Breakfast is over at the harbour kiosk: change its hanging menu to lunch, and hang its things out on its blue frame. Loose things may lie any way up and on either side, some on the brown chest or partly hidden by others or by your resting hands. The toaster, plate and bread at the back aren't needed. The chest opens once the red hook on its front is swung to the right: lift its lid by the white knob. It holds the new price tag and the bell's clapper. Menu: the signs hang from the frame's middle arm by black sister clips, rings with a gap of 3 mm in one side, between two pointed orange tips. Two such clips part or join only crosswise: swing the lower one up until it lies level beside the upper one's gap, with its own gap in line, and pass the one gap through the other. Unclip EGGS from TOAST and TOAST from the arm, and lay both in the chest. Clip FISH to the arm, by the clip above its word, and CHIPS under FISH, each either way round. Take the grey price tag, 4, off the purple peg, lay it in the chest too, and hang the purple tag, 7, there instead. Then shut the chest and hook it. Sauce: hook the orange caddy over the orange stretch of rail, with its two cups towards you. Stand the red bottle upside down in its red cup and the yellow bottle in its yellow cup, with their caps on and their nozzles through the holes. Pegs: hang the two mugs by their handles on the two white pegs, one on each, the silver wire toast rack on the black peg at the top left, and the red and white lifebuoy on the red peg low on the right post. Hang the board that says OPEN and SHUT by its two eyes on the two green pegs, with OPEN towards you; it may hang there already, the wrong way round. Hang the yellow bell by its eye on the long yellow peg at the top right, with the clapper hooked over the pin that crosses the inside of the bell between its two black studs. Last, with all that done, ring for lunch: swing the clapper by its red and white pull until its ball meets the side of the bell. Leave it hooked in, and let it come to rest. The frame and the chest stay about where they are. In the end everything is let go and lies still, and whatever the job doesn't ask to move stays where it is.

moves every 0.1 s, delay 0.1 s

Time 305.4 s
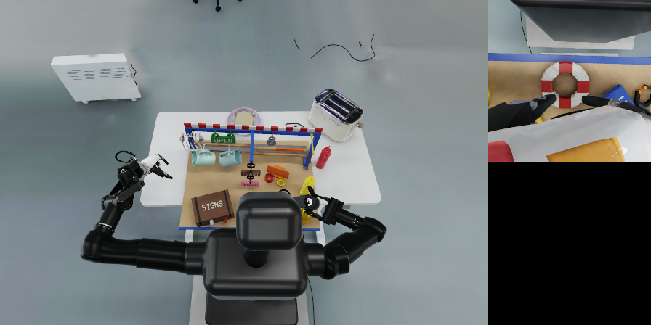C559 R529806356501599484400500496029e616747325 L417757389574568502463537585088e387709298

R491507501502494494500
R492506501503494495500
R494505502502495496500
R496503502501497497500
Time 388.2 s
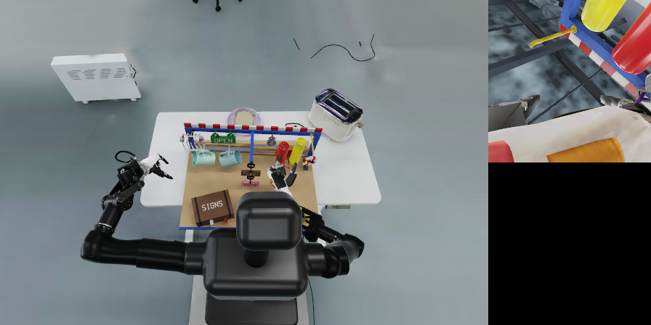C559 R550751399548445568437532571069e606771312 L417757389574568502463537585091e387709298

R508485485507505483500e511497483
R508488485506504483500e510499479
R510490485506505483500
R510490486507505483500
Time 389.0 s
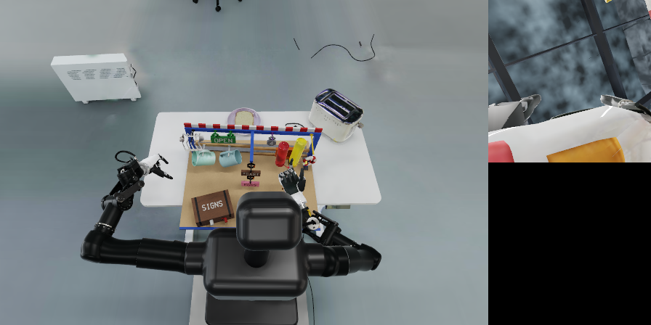C559 R556741387518414548466540585069e616764300 L417757389574568502463537585091e387709298

R510499488507504483500
R509501489507503483500
R510502489507503482500e507491481
R510504489507503482500e505493479
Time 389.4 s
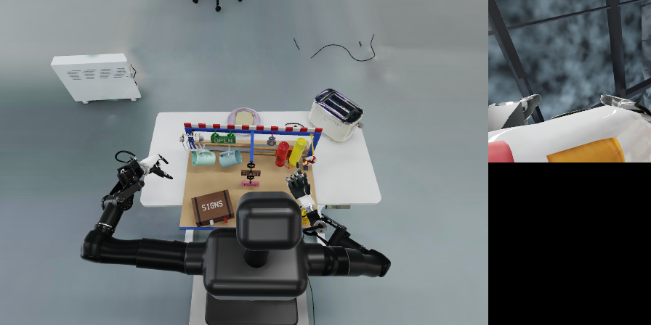C559 R560740382497407536479536591069e621759294 L417757389574568502463537585091e387709298

R511508490506503483500
R510508490506502482500
R510509491507502482500
R510510491507502482500e503493486
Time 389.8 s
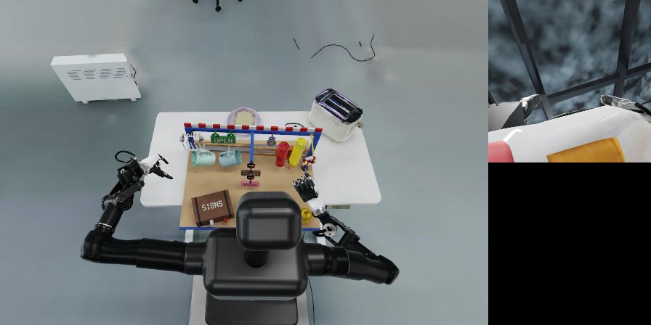C559 R563743377474407527490530595069e623754287 L417757389574568502463537585091e387709298

R510512491506501482500e501495484
R511513491506501482500
R510515492506501482500
R510515493506501482500
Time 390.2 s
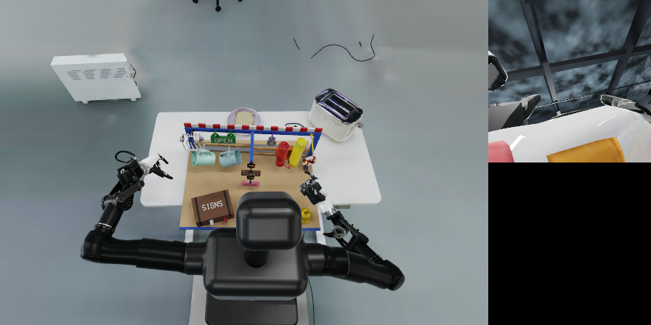C559 R566747374453414519497523597069e625751283 L417757389574568502463537585091e387709298

R510517493506500482500e499498490
R510518493506499482500e497502489
R511520494505500482500
R510520494505500482500
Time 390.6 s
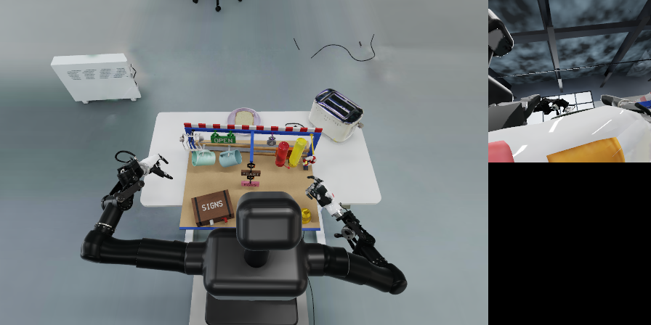C559 R569753371431428510501513599069e625749280 L417757389574568502463537585091e387709298

R510522493505499482500
R510523493504499482500e496505492
R510525494504499482500e494508490
R510526495504500482500
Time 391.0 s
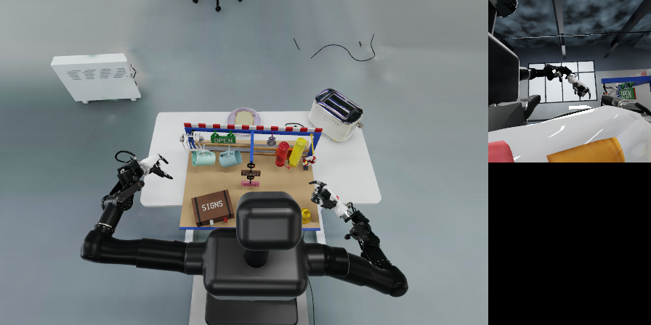C559 R572763368414449504501505600069e625748278 L417757389574568502463537585091e387709298

R509527496503499482500
R509528495503499481500
R510530496503499481500e495507495
R509531496502499482500e494510494
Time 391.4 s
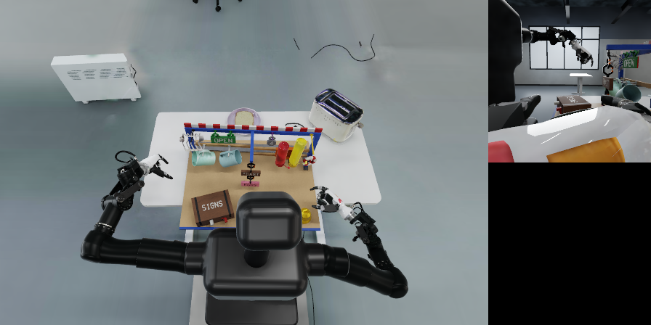C559 R576776365402479499499499600069e625748277 L417757389574568502463537585091e387709298

R509532497501500483500
R508533496501499482500
R505520497500499489500
R505521497499500490500
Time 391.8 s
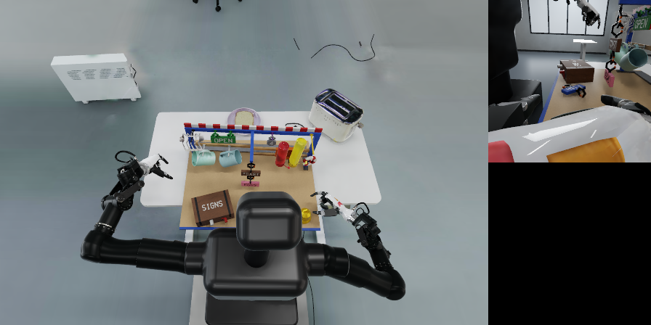C559 R578787364400500498498497600069e624750276 L417757389574568502463537585091e387709298

R506529497499500485500e496507497
R504524497499499489500e495508497
R502517499500499492500
R503519499500500491500
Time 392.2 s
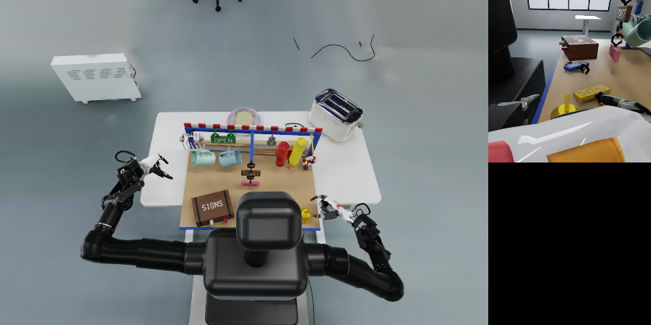C559 R580798363402518497496499600069e623751275 L417757389574568502463537585091e387709298

R503517499500500492500
R501513498500500495500
R500508499500500497500
R501508499499500497500
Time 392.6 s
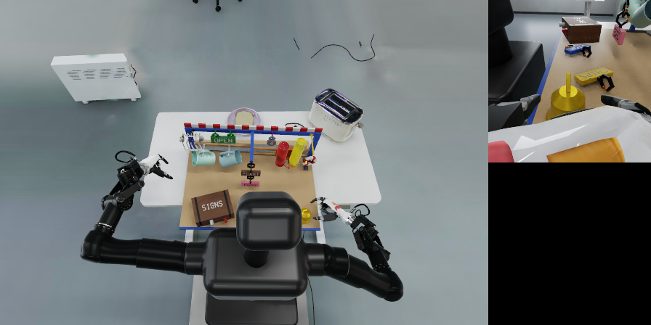C559 R581803363404526497497499600069e623752275 L417757389574568502463537585091e387709298

R501508499499500497500
R500507500500500497500
R500507500500499497500
R500507500500499497500
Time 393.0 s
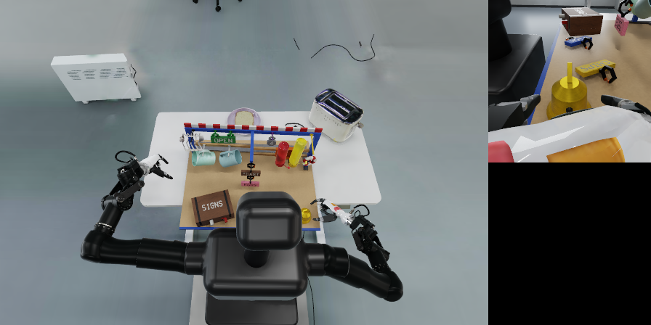C559 R582806362405531496496500600069e623752275 L417757389574568502463537585091e387709298

R501507500500500497500
R501505500
hold
hold
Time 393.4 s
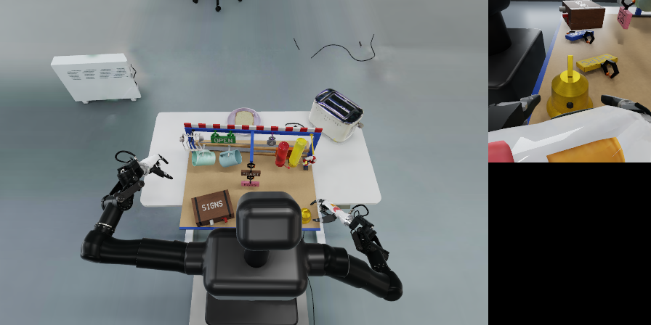C559 R582808362406534496496500600069e622752276 L417757389574568502463537585091e387709298

hold
R493503500
R487504499
R489502499
R491503499
